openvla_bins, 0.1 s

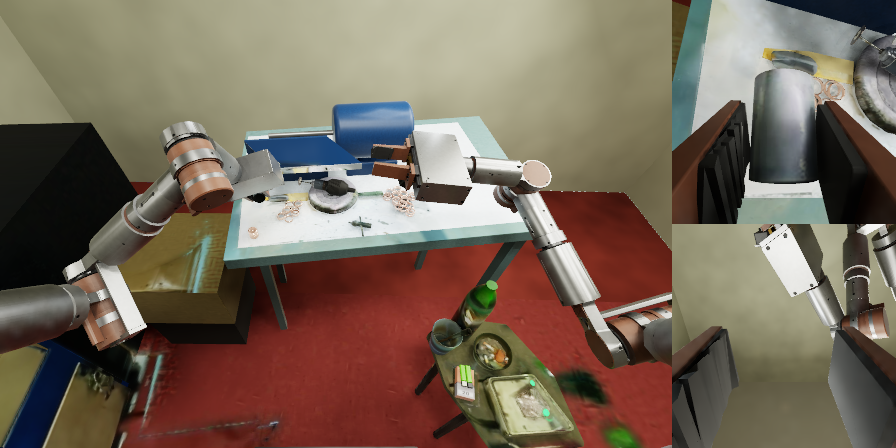R 78 -113 570, -100 -9 -4, -4 76 -64, 40. L -168 -68 687, 9 13 99, 96 -28 -4, 27. Base. Head 0 49. Camera 589, 0 -65 -76

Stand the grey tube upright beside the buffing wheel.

128 128 128 128 128 128 140 128 128 128 128 128 128 0 128 128 128 128 128
